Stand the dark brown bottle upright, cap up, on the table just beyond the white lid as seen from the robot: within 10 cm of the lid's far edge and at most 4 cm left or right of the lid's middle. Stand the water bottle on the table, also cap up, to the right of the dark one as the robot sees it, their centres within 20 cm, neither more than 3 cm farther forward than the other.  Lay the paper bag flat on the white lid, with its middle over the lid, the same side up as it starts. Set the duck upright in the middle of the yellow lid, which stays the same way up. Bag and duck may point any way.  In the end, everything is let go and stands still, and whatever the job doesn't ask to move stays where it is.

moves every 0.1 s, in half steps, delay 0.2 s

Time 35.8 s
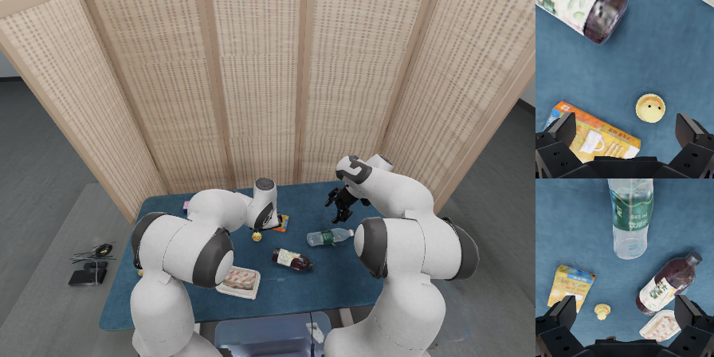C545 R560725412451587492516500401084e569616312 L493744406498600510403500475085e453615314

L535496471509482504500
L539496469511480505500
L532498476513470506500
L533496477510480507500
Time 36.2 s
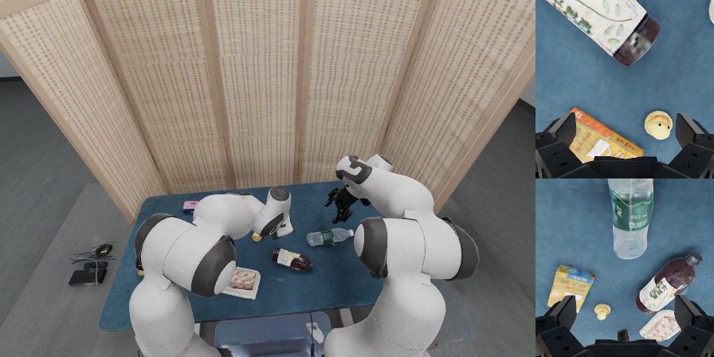C545 R560725412451587492516500401084e569616312 L501744401493599515408500460085e455615311

L544496468508480506500
L534494475510470507500
L529496479508480506500
L545498470507480507500
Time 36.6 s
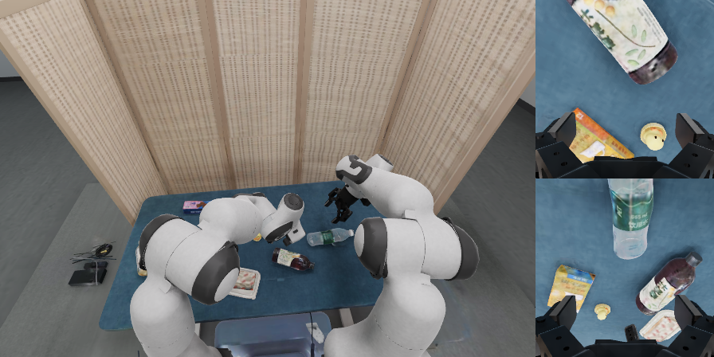C545 R560725412451587492516500401084e569616312 L508744396486597520417500444085e457615309

L539498476510470510500
L534498480509480508500
L545496470507480507500
L534498475509470508500
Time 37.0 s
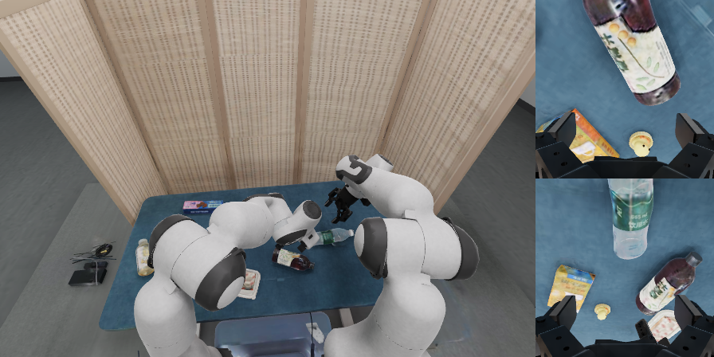C545 R560725412451587492516500401084e569616312 L516743389478595522428499431085e462615308

L551502465510466514500
L566508458510468514500
L531506483506480509500
L513516495504482508500
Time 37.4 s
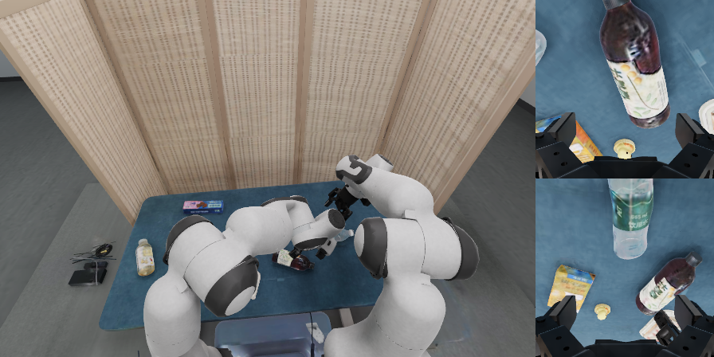C545 R560725412451587492516500401084e569616312 L526743382467592522444500417085e468618308

L510522490504476508500
L520530482503478509500
L517526490503486507500
L499518502502492504500
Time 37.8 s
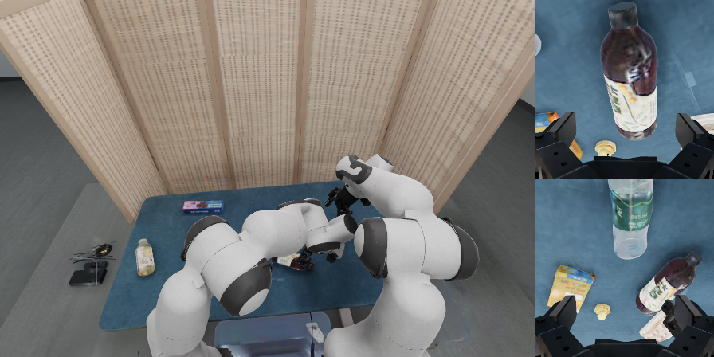C545 R560725412451587492516500401084e569616312 L529747379458589519458499409085e475622309

L494516505502494501500
L499516502502494501500
L502516501
L500512500502496501500
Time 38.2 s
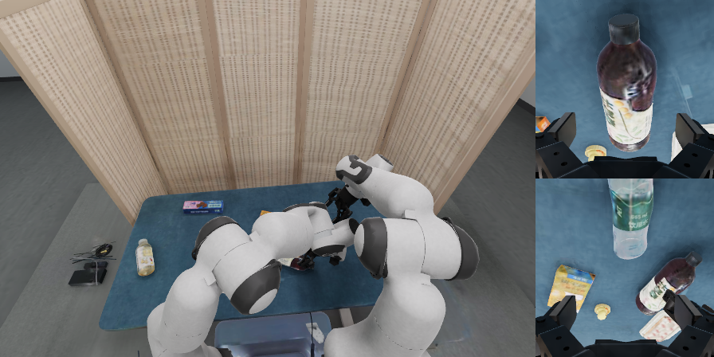C545 R560725412451587492516500401084e569616312 L530752378455587517464499407085e479626311

L500514500502494501500
L500512500501496503500
L501506503
hold
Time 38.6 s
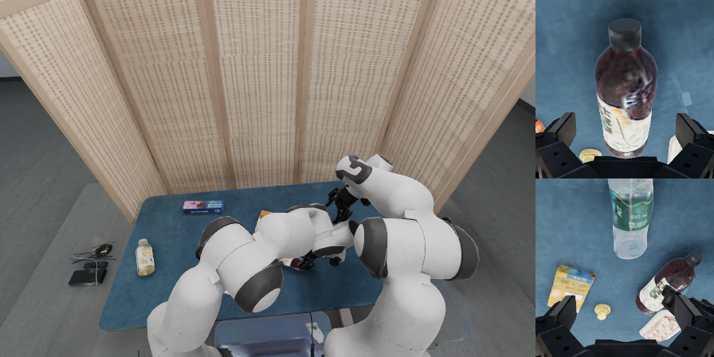C545 R560725412451587492516500401084e569616312 L530755378453587516467499406085e481627312

L502496501
hold
hold
hold
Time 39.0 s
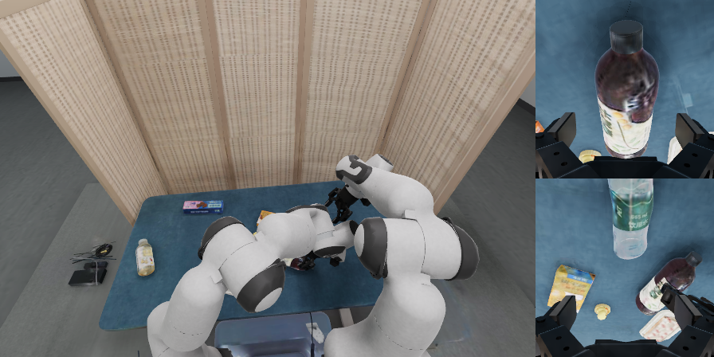C545 R560725412451587492516500401084e569616312 L530755378453587516467499406085e482628313

hold
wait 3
L491518503
L481538506503500499500
L477550508
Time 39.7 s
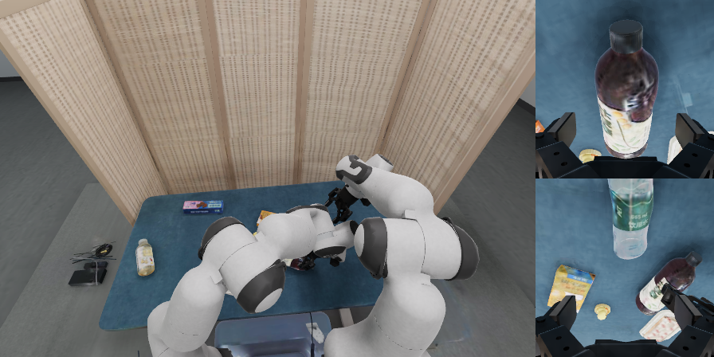C545 R560725412451587492516500401084e569616312 L530755378452587516467499406085e482628313

L480544508
L487528508
L491520506
L492520504
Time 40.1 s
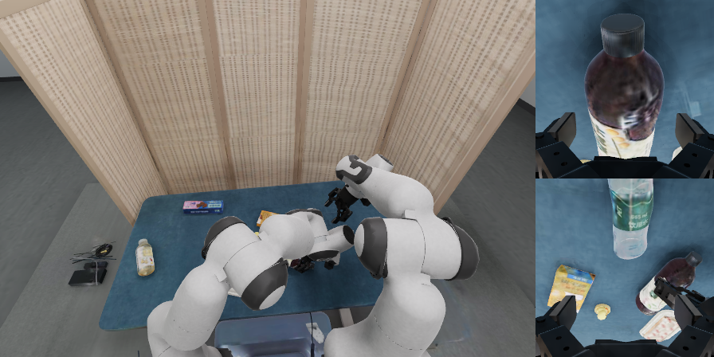C545 R560725412451587492516500401084e569616312 L525763379453586516467500406085e483630314

L492518504
L494516505
L494516505
L495516504
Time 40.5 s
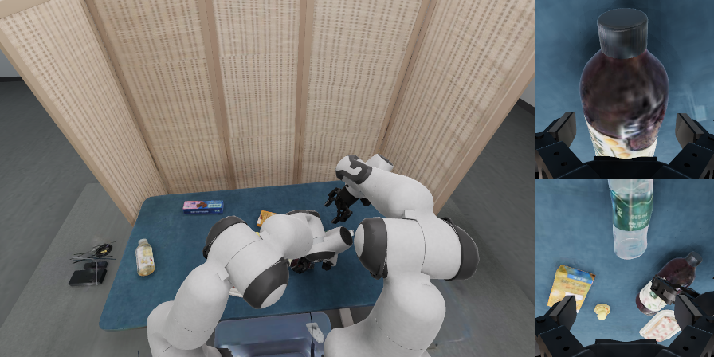C545 R560725412451587492516500401084e569616312 L524766380453586517467500406085e484631315

L493516503
L495512504
L498508503500500500460
L501504503500500500460
